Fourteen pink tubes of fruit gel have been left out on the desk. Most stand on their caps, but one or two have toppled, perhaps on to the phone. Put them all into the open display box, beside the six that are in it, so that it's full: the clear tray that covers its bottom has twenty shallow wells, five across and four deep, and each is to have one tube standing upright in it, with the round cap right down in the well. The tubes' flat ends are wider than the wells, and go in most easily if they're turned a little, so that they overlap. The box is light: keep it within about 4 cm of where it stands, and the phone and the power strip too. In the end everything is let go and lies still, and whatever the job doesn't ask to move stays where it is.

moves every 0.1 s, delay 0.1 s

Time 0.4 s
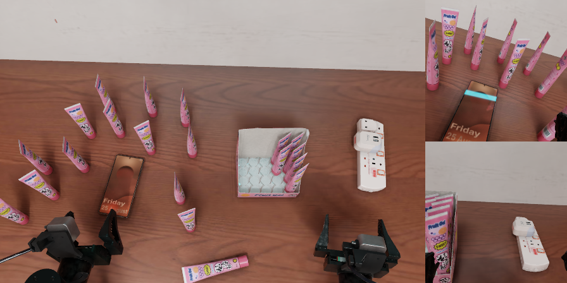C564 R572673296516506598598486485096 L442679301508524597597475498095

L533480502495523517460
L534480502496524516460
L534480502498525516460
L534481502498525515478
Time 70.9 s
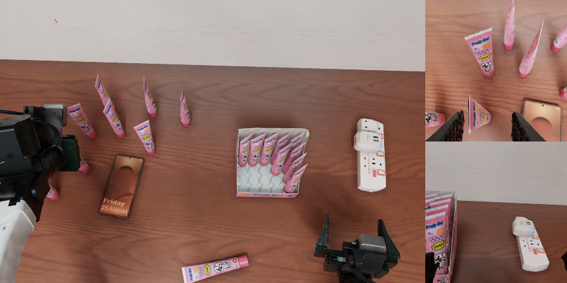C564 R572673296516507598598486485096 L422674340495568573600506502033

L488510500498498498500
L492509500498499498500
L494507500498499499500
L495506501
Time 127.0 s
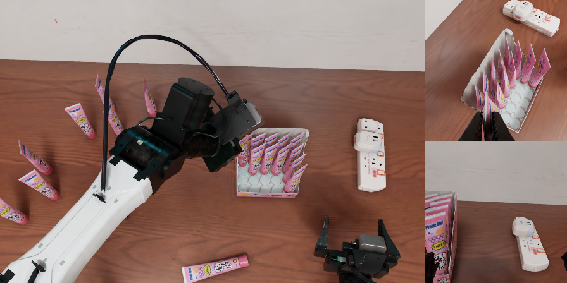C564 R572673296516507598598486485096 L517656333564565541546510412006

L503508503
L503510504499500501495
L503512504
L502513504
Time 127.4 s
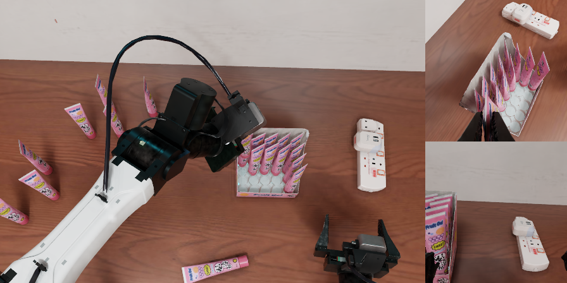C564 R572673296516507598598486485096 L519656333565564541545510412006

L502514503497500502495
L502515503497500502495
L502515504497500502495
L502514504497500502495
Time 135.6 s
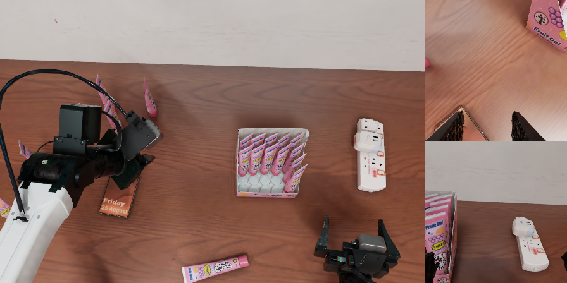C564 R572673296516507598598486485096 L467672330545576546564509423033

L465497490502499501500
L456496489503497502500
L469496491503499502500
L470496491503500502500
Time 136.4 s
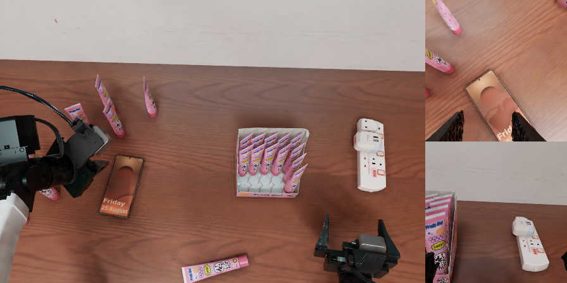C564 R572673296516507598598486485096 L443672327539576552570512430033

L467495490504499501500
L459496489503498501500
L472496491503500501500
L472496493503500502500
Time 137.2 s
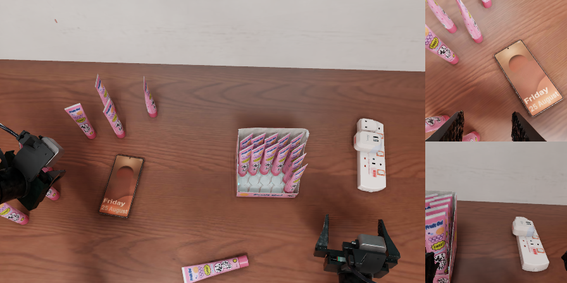C564 R572673296516507598598486485096 L421673322533575557575515436033

L465492498504499502500
L460493497504498502500
L471494498504499502500
L479499501502500500500
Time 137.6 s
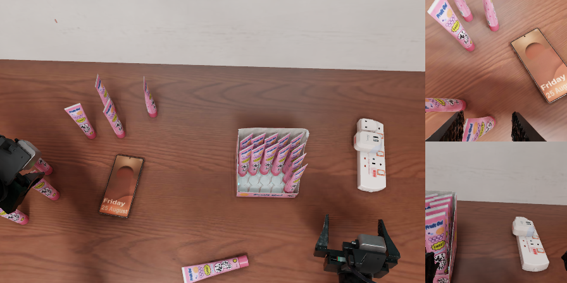C564 R572673296516507598598486485096 L410673321530575559577517439033

L483504502500501498500
L483507503499500498500
L485506502499500498500
L488500502
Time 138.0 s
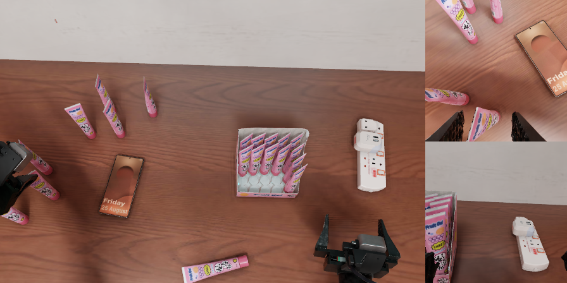C564 R572673296516507598598486485096 L406677322532575558578515439033

L489499502500499499500
L490500502
L490502502500499498500
L490503503499499498500
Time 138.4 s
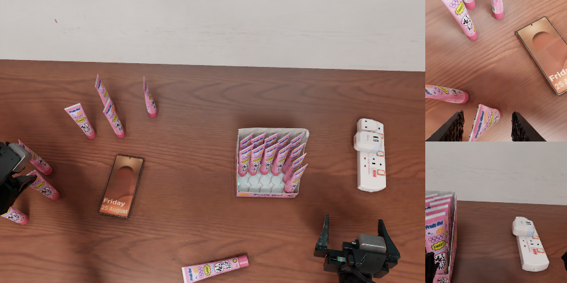C564 R572673296516507598598486485096 L405679322532576557578513439033

L490503503
L491500503
L491497502
L491496502
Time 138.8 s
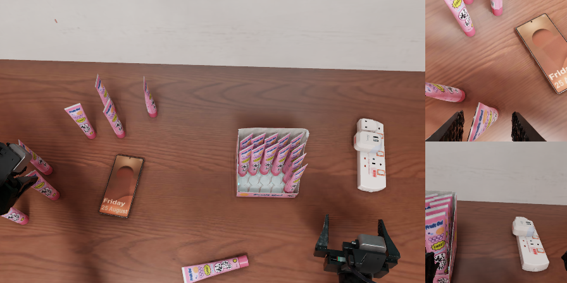C564 R572673296516507598598486485096 L404681322534576555578510439033

L491496502
L492496502
L492496502
L492496502
L492496502
L492496502
L493496502
L496496502
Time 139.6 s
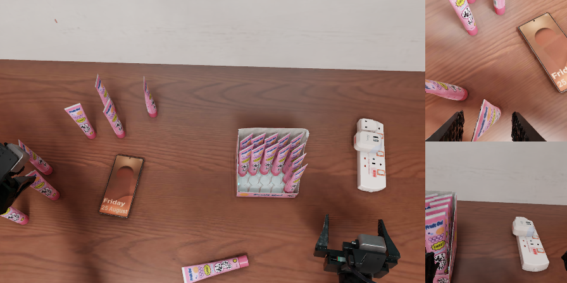C564 R572673296516507598598486485096 L403681322533576556579510439033

L498498501
hold
hold
hold
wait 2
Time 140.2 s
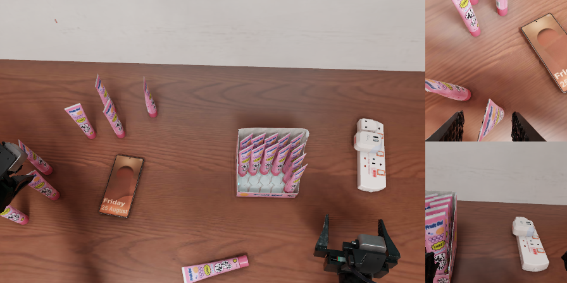C564 R572673296516507598598486485096 L402680323533576557579511439033

hold
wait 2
L498506501499500499500
L496512502498499498500
L496518502497499497500
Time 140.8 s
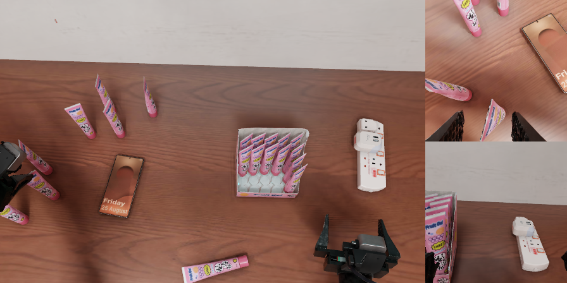C564 R572673296516507598598486485096 L402681323533576556579511439033

L496520502496499496500
L497517501496499497500
L498514501497500497500
L499507501
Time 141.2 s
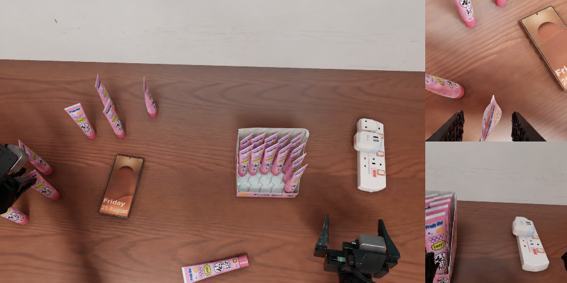C564 R572673296516507598598486485096 L401687323537577553579504439033

L499503501
hold
hold
L499500501500500501466
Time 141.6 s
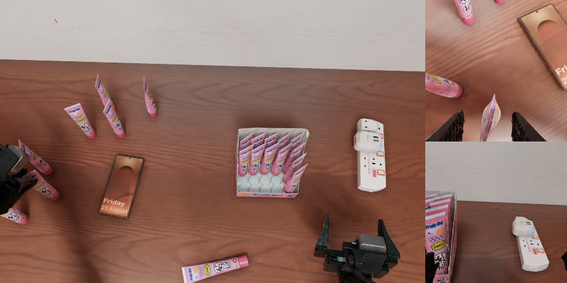C564 R572673296516507598598486485096 L401688323537577552579502439033

L499500501500500501466
L499500501500500501489
L499501500500500501495
L499500500500500501495
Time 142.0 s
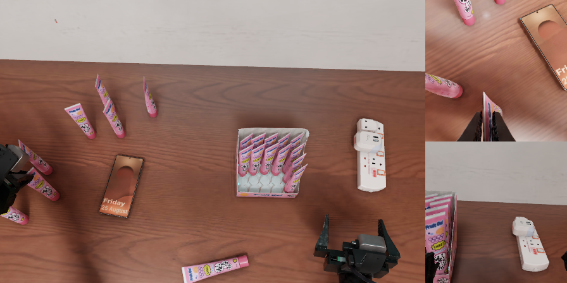C564 R572673296516507598598486485096 L401688323537577552579502439006

L500500500500500501495
L500492500
L500483500
L506469501
L512460501
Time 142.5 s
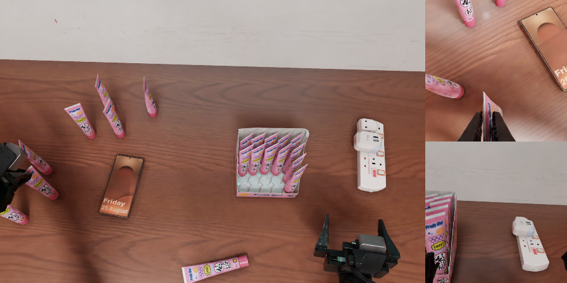C564 R572673296516507598598486485096 L401686323538577552579502439006

L514460501
L514461501503499503495
L511473501502499503495
L509484500
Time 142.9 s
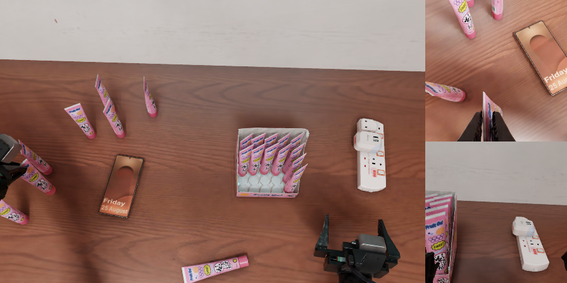C564 R572673296516507598598486485096 L403676323537577552579503439006

L507490500
L506491499
L506491499
L506491499
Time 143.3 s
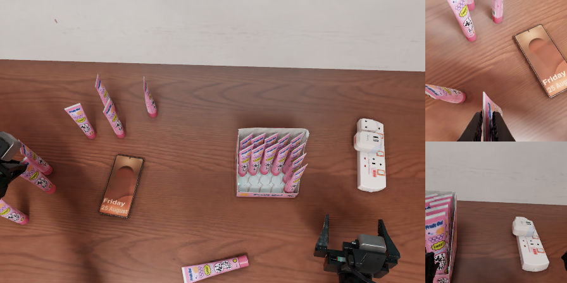C564 R572673296516507598598486485096 L403675324537577553580502440006

L505491499
L506491499
L506491499
L505491499
L505491499
L505491499
L505491499
L505491499
L504492499
L503495499
L501498500
hold
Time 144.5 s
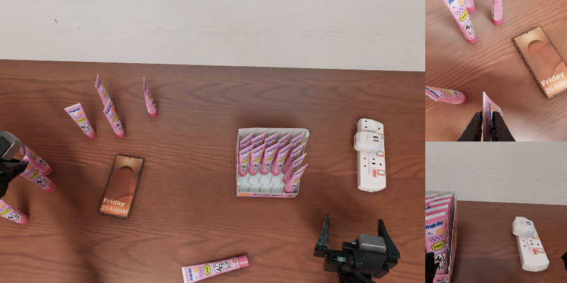C564 R572673296516507598598486485096 L404673323536577553580504440006

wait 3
L510500499500501500495
L519500499500502500495
L533500497500503499495
L541504495499503498495
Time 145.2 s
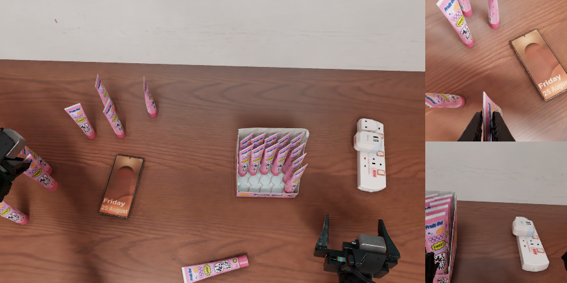C564 R572673296516507598598486485096 L408671324536577553579506438006

L541507495498502497495
L541507495498502497495
L541508495498502498495
L543508495497502498495
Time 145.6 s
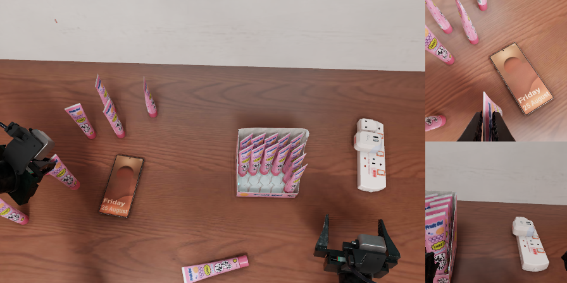C564 R572673296516507598598486485096 L423669323540576552575507434006

L529509495497500498495
L527510496497499498495
L531512496497500498495
L540511495496501498495
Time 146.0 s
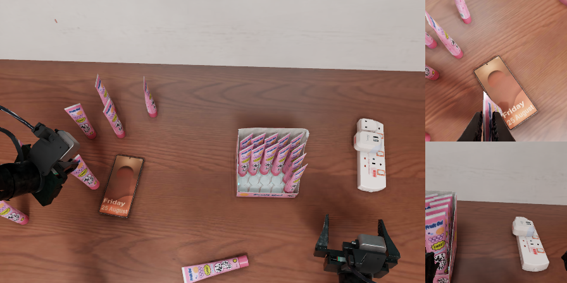C564 R572673296516507598598486485096 L435668322542575552572507431006

L527510495496500498495
L526510496496499498495
L530512497497500499495
L539511495497501499495
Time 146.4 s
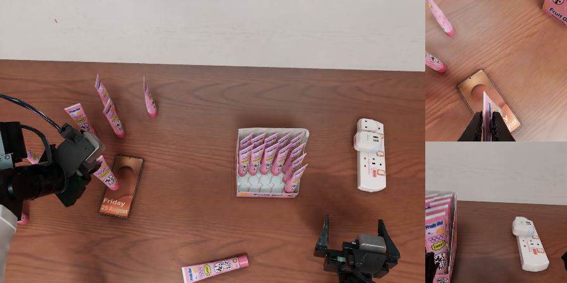C564 R572673296516507598598486485096 L447667322545574550569507428006

L526511495496499499495
L524511496496498499495
L528512498496499500495
L537512496496501500495
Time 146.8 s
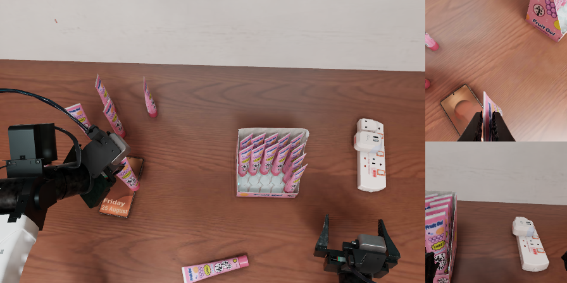C564 R572673296516507598598486485096 L459667321547574549566507425006

L524512497497499500495
L523512497497498500495
L527512498497498501495
L536511497497500501495
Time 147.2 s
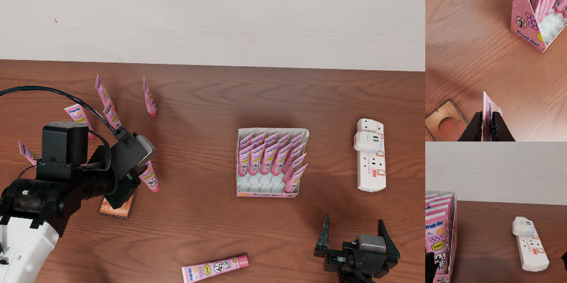C564 R572673296516507598598486485096 L470666320550573547563506423006

L523512498497499501495
L522512501497498501495
L527512503498499502495
L537512503498500502495
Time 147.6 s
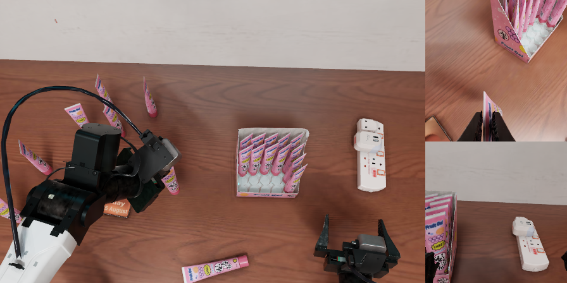C564 R572673296516507598598486485096 L482666318552572545560506421006

L524511505497499502495
L524507507499498501495
L529503509500498501495
L539503507500500501495
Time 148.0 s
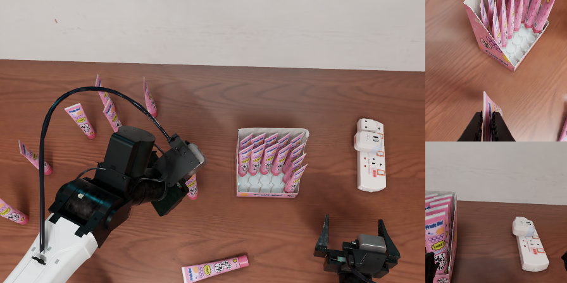C564 R572673296516507598598486485096 L493667316553573542557505418006

L526506508
L526506508500499501495
L531505509501499501495
L540503508501501501495
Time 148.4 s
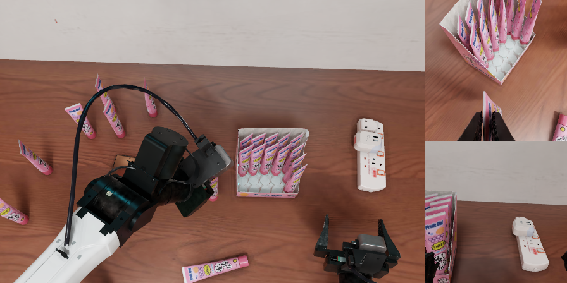C564 R572673296516507598598486485096 L504666315555573540555505416006

L527506508
L527505512501499502495
L531504515501499502495
L540504515501501501495
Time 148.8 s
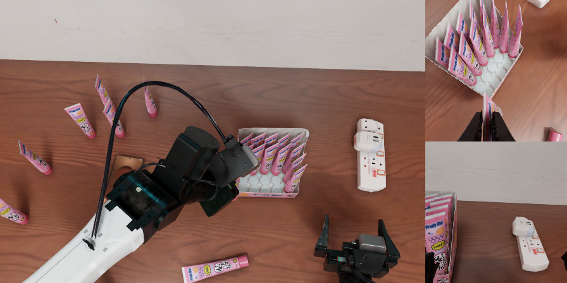C564 R572673296516507598598486485096 L515665315557573539552505415006

L536505523501501501495
L532505532501501501495
L524505532501501502495
L521511529
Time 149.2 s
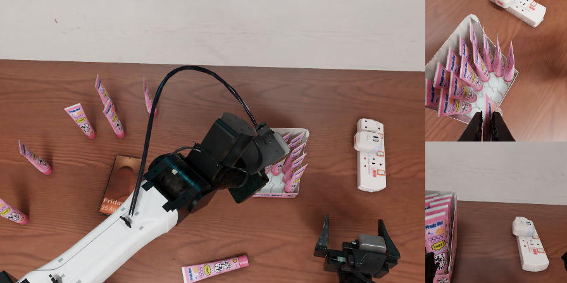C564 R572673296516507598598486485096 L528663321559571538549505413006

L519513527
L517514525
L514521518
L510524512
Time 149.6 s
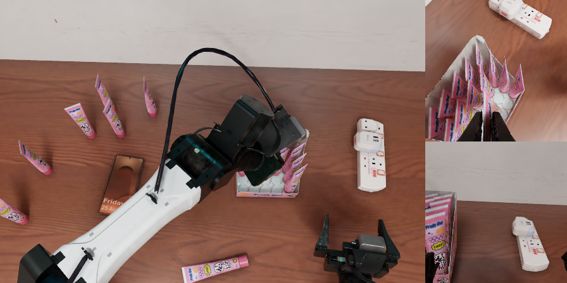C564 R572673296516507598598486485096 L535663328559571538549505413006

L509525508
L509522507
L507523506
L505525505
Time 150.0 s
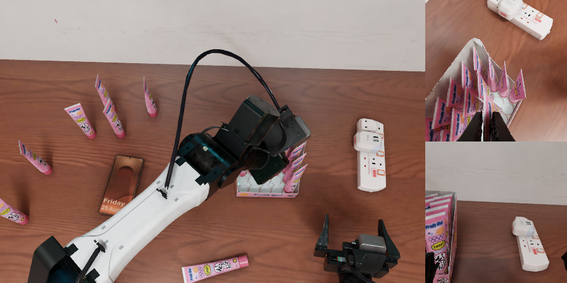C564 R572673296516507598598486485096 L537666329559571537549505413006

L504527505499500503495
L503530503499500504495
L502534503498499504495
L500534502497499505495
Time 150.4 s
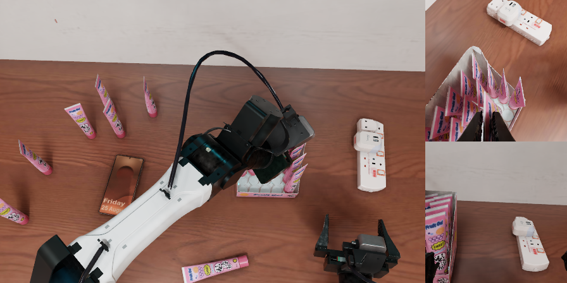C564 R572673296516507598598486485096 L539666330561569538548506413006

L499532502497499505495
L498530502497499505495
L498529502497499505495
L498528502498499505495
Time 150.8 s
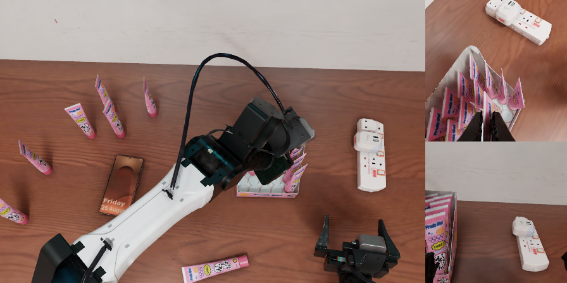C564 R572673296516507598598486485096 L540667330561570538548506412006

L498528502498499505495
L498528502497499505495
L497528503497499505495
L497528503498499505495
L497528503498499505495
L497528503498499505495
L497527503497499505495
L497527503497499505495
L497524502498499504495
L497519502499499503495
L497517502499499503495
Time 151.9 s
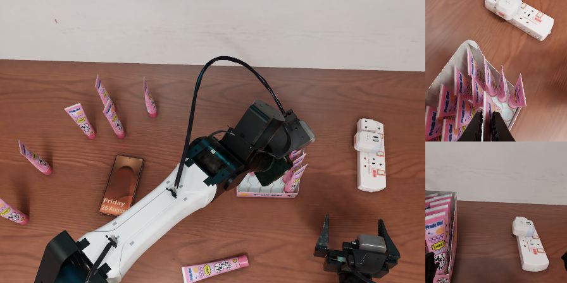C564 R572673296516507598598486485096 L540670330560571537548506412006

L498514502499499503495
L498514502499499503495
L498513502
L498513502
L498513502
L498513501
L498513502
L499513501
L499513501
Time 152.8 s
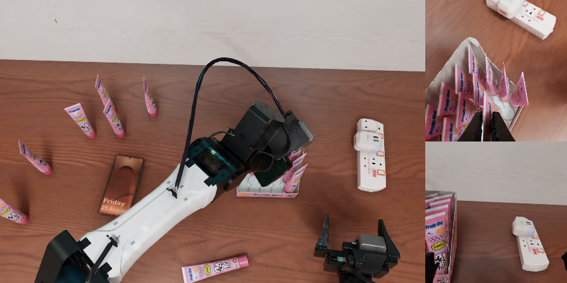C564 R572673296516507598598486485096 L540671330559571538548506413006

L499512501
L499512501
L499512501
L499511501
L499511501
L499511501
L499511501
L499511501
L499510500
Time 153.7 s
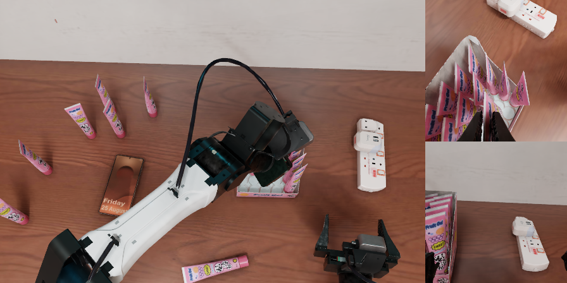C564 R572673296516507598598486485096 L540672330558572538548506413006

L499507500
L499503500
hold
hold
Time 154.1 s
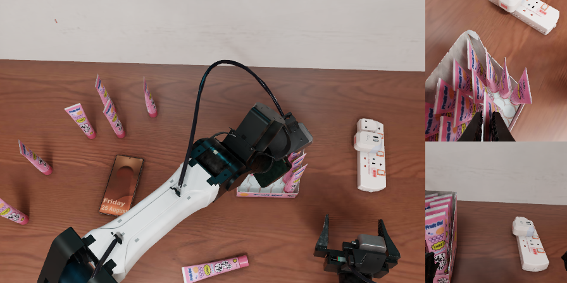C564 R572673296516507598598486485096 L539674330557573537549506413006

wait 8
L502503500
L503505501
L503506501
L504507500
L505507500500501500495
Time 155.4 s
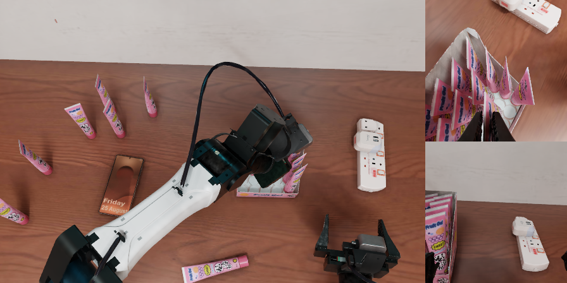C564 R572673296516507598598486485096 L540675331557573537549506413006

L505506500
L505507499
L505507499499501500495
L505506499
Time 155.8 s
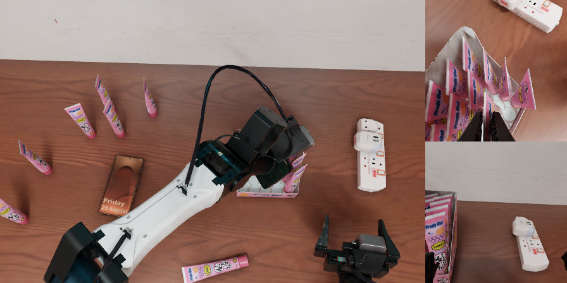C564 R572673296516507598598486485096 L541678331557573537548507413006

L505506500
L506505501
L506503501
L505505500499501500495
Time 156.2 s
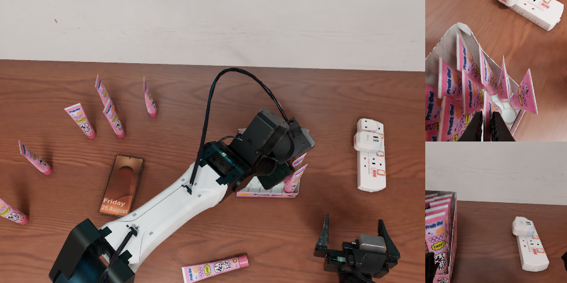C564 R572673296516507598598486485096 L542680331557574536548506412006

L504505501
L505504501
L505502502
L506501502
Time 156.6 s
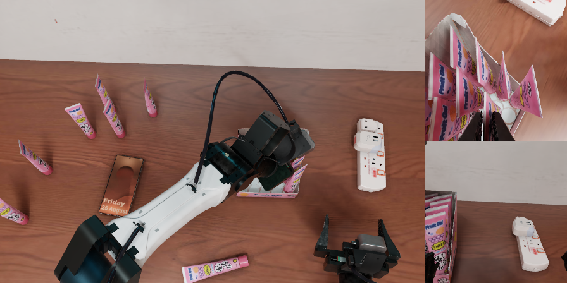C564 R572673296516507598598486485096 L543684332556575535548506412006

L505502502
L505504501
L504505500499501500495
L503505500
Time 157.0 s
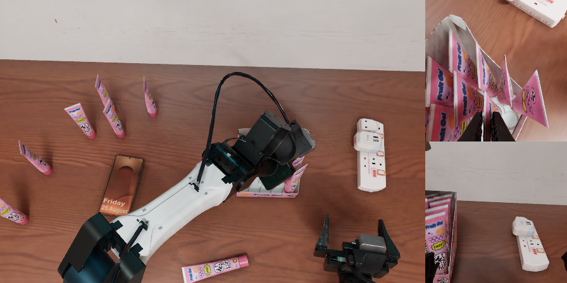C564 R572673296516507598598486485096 L544685333556574536548506412006

L503506500
L503505500499501500495
L503504500
L503505500499501501495
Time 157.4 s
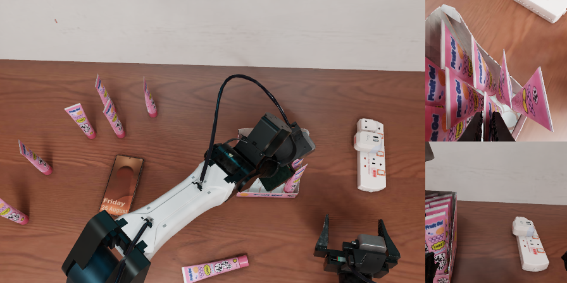C564 R572673296516507598598486485096 L544688332556575535547505412006

L502508500
L502509500
L502512500498500502495
L501515499497500502495
L500500500500500500495
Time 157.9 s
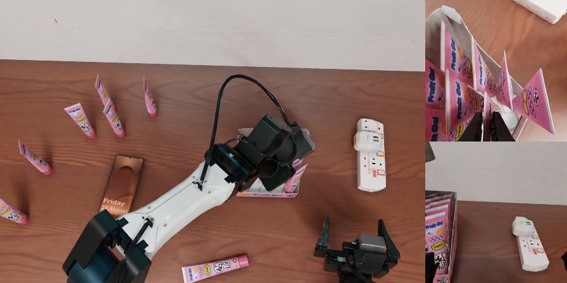C564 R572673296516507598598486485096 L544688333556575535547505412006

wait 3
L500501500500500500515
L500501500500500500515
L500501500500500500511
hold
hold
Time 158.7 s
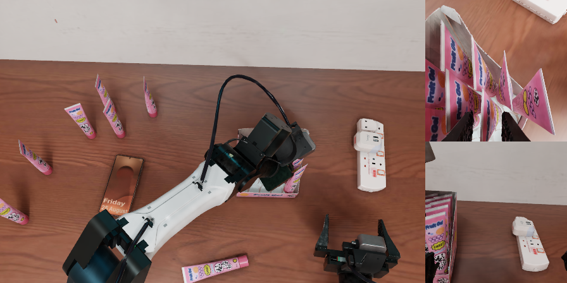C564 R572673296516507598598486485096 L544688333556575535547505412019

hold
L496493497
L492485495
L486473492500498500500
L482458490501497499500
L474443497503490496500
L467435504505483494500
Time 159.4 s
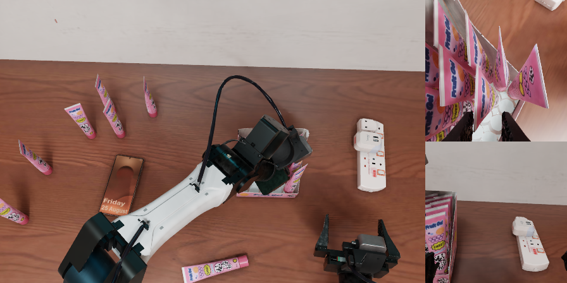C564 R572673296516507598598486485096 L541687330553578533548505412019

L460449514504481494515
L454466523503480496515
L451481527501481497507
L452485527501482497500
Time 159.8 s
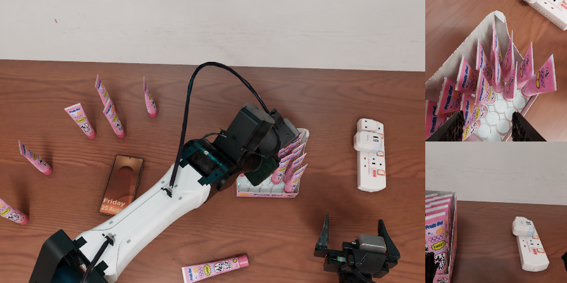C564 R572673296516507598598486485096 L531675334550575543560506421034

L455480526502483496500
L456475526504483495500
L457473526505484495500
L456474525505484495500
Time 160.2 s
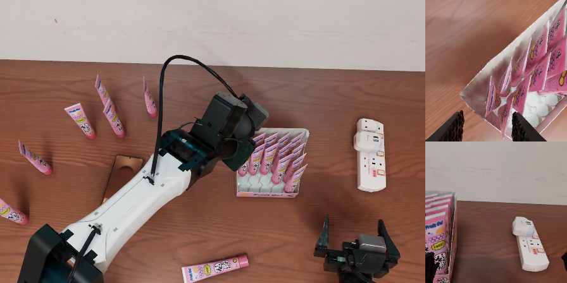C564 R572673296516507598598486485096 L518677343542576550572505431034

L456475525504483495500
L456476525504483495500
L456475525504483495500
L456475526505484496500
